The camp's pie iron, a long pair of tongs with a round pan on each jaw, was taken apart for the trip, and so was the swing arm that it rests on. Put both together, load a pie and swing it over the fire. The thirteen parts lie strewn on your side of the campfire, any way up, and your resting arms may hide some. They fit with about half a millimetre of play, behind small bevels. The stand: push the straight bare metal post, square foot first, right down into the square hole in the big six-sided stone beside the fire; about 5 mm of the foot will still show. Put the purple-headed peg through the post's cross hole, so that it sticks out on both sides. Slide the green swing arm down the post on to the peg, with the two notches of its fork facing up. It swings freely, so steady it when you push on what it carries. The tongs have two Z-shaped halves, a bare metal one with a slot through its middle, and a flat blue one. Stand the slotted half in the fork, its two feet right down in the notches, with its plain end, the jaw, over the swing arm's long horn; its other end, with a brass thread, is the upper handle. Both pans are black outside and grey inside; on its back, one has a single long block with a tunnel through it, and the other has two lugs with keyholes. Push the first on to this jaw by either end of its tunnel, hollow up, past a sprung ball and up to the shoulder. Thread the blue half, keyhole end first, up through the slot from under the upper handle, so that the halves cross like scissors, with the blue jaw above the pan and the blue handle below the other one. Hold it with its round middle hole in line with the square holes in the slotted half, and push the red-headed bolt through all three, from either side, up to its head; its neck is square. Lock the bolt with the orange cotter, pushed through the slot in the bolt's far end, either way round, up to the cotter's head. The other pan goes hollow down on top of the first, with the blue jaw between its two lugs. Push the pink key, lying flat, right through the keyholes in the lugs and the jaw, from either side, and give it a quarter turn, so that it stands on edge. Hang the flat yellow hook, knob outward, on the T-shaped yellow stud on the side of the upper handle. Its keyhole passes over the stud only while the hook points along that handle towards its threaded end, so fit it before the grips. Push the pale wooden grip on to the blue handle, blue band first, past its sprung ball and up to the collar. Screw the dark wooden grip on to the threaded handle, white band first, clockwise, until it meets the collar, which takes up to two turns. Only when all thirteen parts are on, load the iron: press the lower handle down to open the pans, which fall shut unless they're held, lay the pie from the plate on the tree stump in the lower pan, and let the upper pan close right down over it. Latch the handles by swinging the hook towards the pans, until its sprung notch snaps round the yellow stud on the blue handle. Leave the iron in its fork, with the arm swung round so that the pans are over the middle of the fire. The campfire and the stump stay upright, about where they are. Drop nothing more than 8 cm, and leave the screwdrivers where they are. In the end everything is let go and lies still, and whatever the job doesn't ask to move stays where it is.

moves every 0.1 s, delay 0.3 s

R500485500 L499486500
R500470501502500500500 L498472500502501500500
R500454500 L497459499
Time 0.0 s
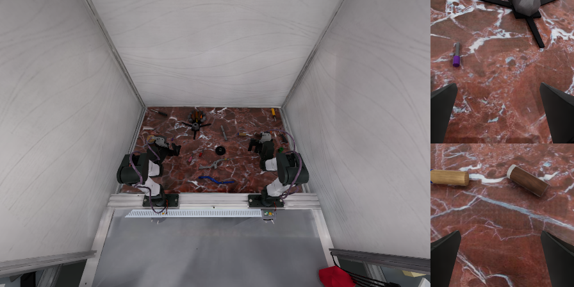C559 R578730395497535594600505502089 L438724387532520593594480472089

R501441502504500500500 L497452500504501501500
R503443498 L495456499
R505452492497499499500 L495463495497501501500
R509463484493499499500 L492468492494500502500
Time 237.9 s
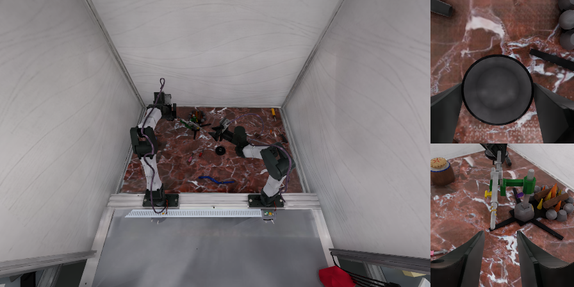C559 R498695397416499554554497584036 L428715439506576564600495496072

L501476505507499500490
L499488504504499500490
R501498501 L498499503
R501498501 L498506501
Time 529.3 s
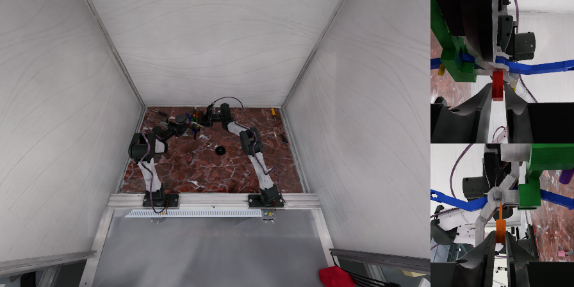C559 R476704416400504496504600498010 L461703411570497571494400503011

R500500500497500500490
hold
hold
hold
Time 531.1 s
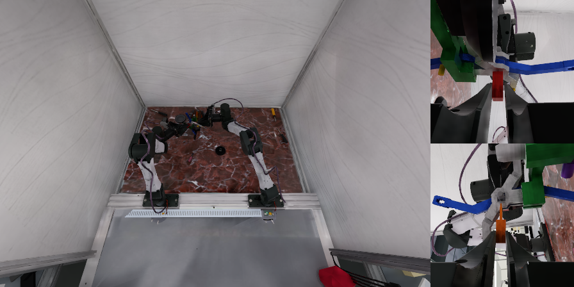C559 R476703417400504497504599487010 L461703411570497571494400503011

R493502498
R493502498
R493502498
R493502498
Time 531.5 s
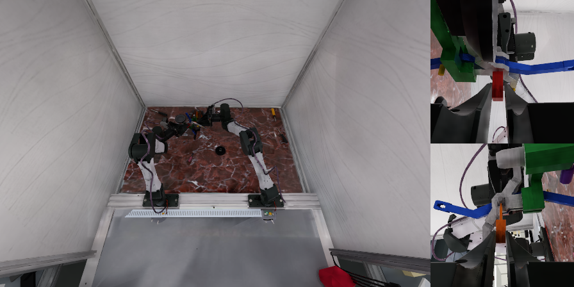C559 R475703418400504500504599487010 L461703411570497571494400503011

R494502498
R494502498
R495502498
R496502499
R497501500
R498501501
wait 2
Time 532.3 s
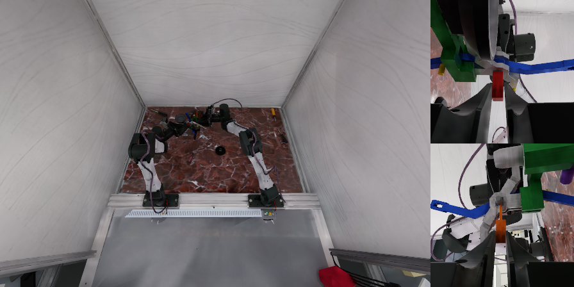C559 R474703417400504499504599487010 L460703411570497571494400502011

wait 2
R502500501499500500490
R505500501
R508501501500498500490
R508501501
R510500500
R511500500
R511500500
R511500500
R509500500
R506500499
R506499499
R506498498500497501490 L497501501
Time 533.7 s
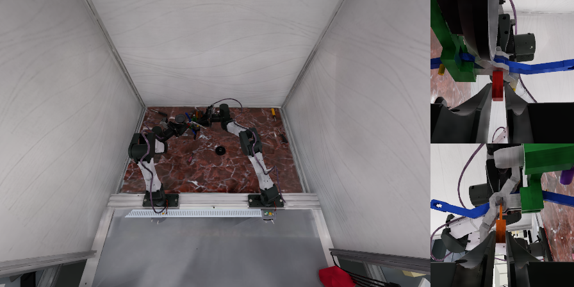C559 R474704417400504499505599488010 L460703411570497571494400502011

R506497497500497501490 L496501501
R506497497500497501490 L497501501
R506497497500497501490 L497501501
R506497497500497501490 L497501501
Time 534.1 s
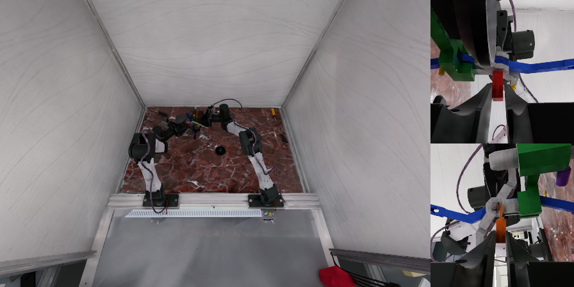C559 R474704417400505500505599487010 L461703411571497570494400502011

R506497498500497501490 L497501501
R506497498500497501490 L497501501
R506497498500497501490 L497501501
R505497498500497501490 L498501501
R503497498
R501497499
R501498500
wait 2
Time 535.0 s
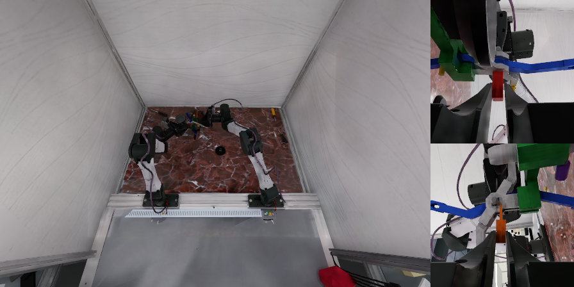C559 R476704417400505498505599486010 L461703411571497570494400502011

hold
hold
hold
hold
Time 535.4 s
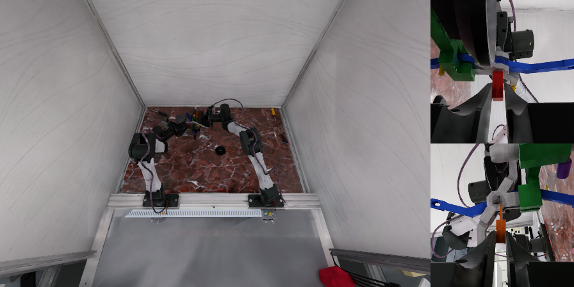C559 R476704417400504497505599487010 L461703411571497570494400502011

hold
R501497498505500500490
R503495495509499500490
R502495496513500500490
R502493497514501500490
R501492498514501500490
R501493499513500500490
R501493500510501500490
R500493500506501500490
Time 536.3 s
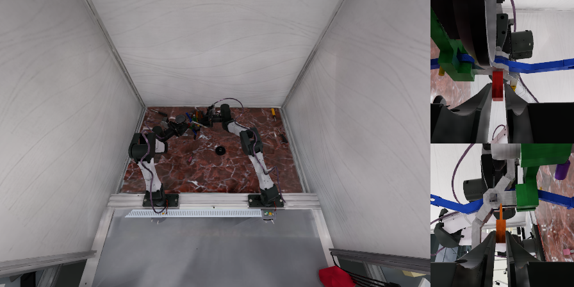C559 R476705416400505497505600495010 L461703411571497570494400502011

R500493500504501499490
R500492500503501499490
R500492500
R500492500
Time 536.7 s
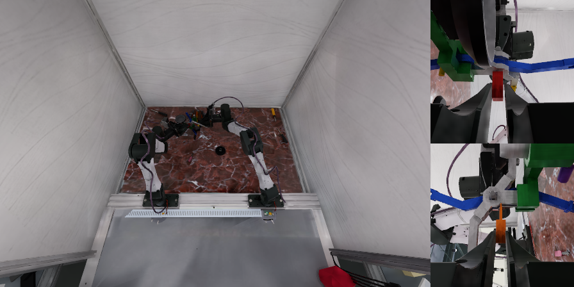C559 R477705416400505497504600502010 L461703411571497570494400502011

R500493500
R500497501
L501503499
L501503499
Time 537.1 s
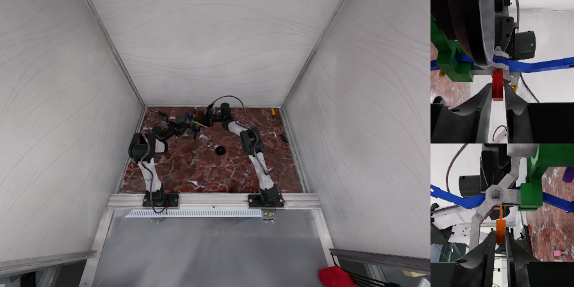C559 R477703416400505497505600504010 L461702411571496571494400501011

L501503500
L501503500
L501503500
L501503500
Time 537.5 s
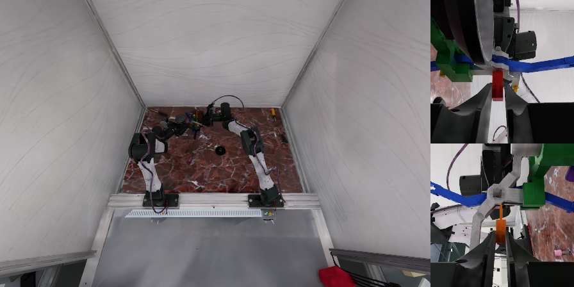C559 R477703416400506497505600504010 L461702411571496571494400501011

L501503500
L501502500
L501502500
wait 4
R497501500
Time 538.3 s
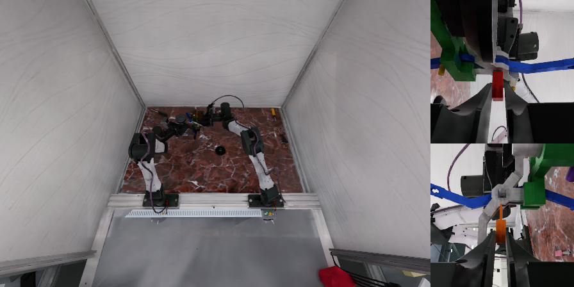C559 R477703416400506497505600504010 L461703411571497571493400503011

R495501499500501500490
R493501500500502499490
R491502501500503499490
R489502502500504499490
R487502502501505499490
R487502502501505499490
R488502502500505499490
R489502502500505499490
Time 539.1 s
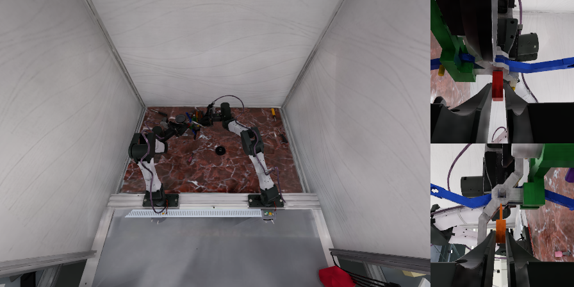C559 R477703416400506498506600504010 L461703412570497571493400503011

R490502503501505499490
R490502503501504499490
R490502503501504499490
R490502503501504499490
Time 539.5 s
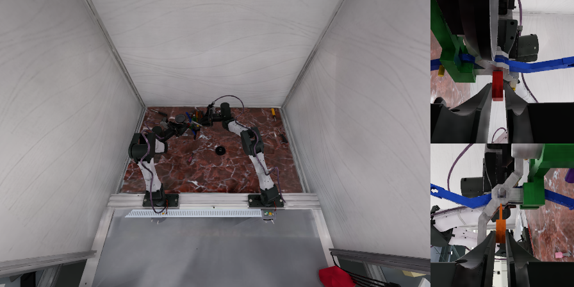C559 R476703416400506499506600504010 L461703412570497572493400503011

R490502503501504499490
R490502503501504499490
R491502503501504499490
R491502503501504499490
R491502503501504499490
R494501503500502499490
R496500504498500499490
R499499503497497499490
R500499504497497499490
R499500504495497498490
R499501504494497497490
R499502504496498498490
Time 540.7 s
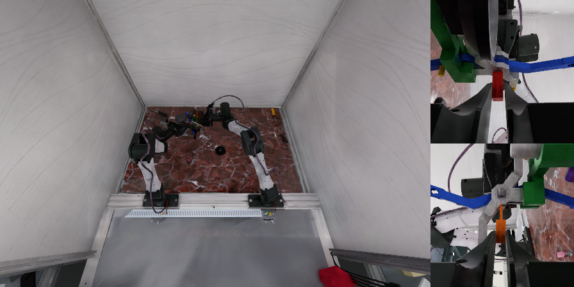C559 R476702416400507499507600501010 L460703412570497572493400502011

R500503504
R500504504
R500504504
R500504504
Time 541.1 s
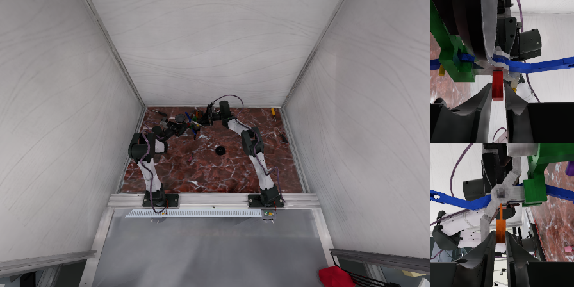C559 R476702416401510497511599494010 L460703412570497572494400502011

R500504504
R500504504
R500504503
R500503503
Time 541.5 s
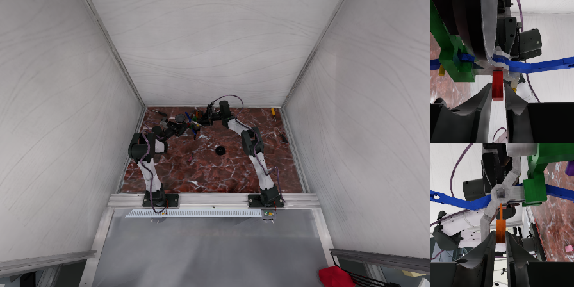C559 R476702416401511497511599494010 L460703412570497572494400502011

R500503503
R500503503
R500502501
R500501500
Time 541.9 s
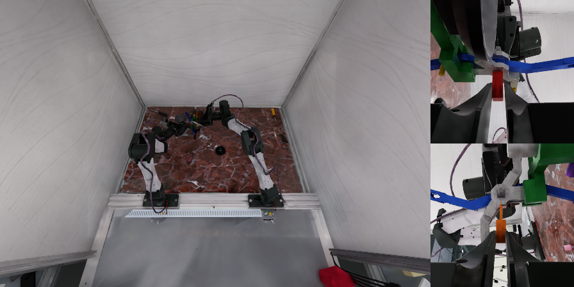C559 R476702416401510495510599495010 L460703412570497572494400502011

hold
hold
hold
hold
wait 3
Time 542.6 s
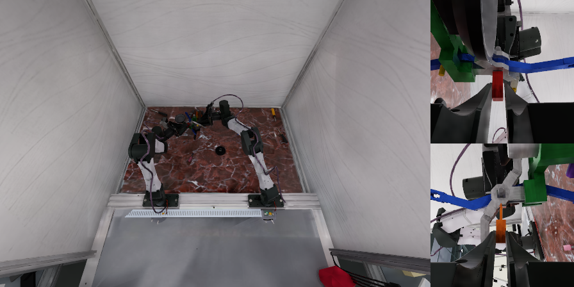C559 R476702416401510495510599495010 L460703412570497572494400502011

hold
hold
R500502500501500499491
R500502500503500500491
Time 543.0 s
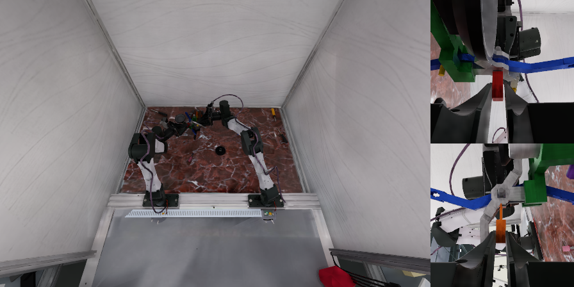C559 R476702416401509495509600497010 L460703412570497572494400502011

R500502500
R500502500
hold
R500501500499500499490
hold
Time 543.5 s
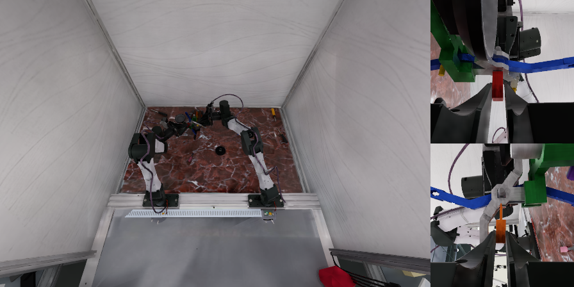C559 R476702416401509495509600499010 L460703412570497572494400502011

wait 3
R500502500501500499491
R500502500503500500491
R500502500
R500502500
hold
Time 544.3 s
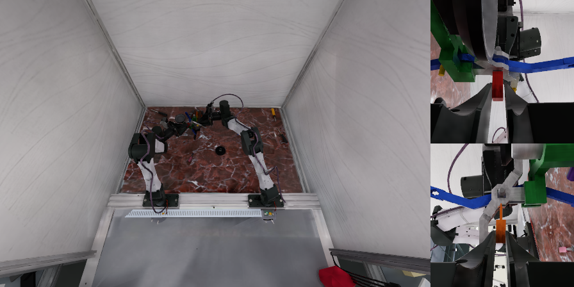C559 R476702416401509495509600500010 L460703412570497572494400502011

hold
hold
hold
hold
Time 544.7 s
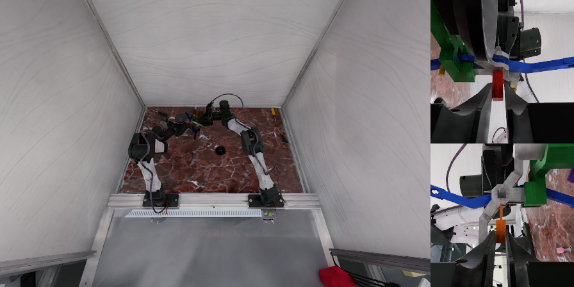C559 R476702416401509495508600503010 L460703412570497572494400502011

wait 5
R500502500500500500491
R501502500502500500491
R501502500
R501502500
R501502500
R501502500
R501502500
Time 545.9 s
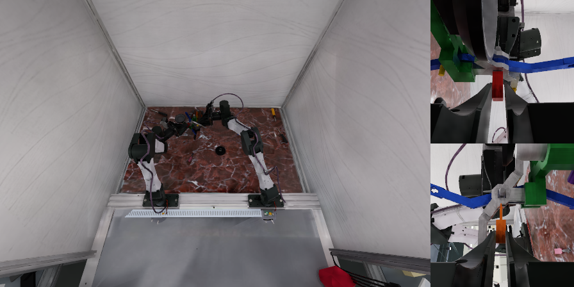C559 R476702416400508495508600505010 L460703412570497572494400502011

R501502500
R501502500
R501502500
R500502500
R501502500
R501502500
R501502500
R500502500501500500490
R500503500503500500491
R500503500503500500490
R500503501
R500502501
R500502500
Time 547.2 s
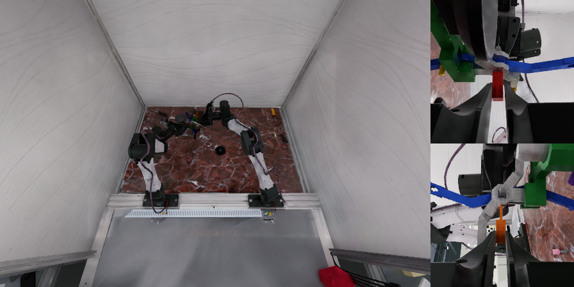C559 R476702416400508495507599507010 L460703412570497572494400502011

R500502500
R500502500
R500502500
R500502501
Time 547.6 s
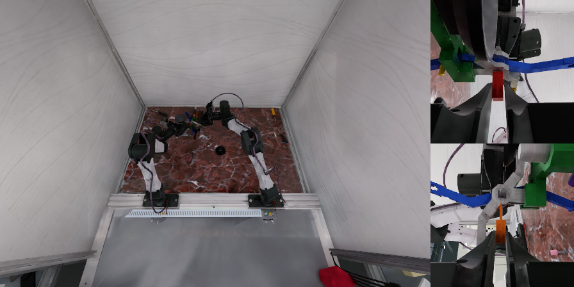C559 R476702416400508495507599509010 L460703412570497572494400502011

R500502500
R500502500
R500502500
R500502500
R500502501495501499491
R499502502492502498491
R498502502489502498491
R498502502488502497491
R498502502489501498491
R498502502492501498491
R498502502493501498491
R498502502494501498490
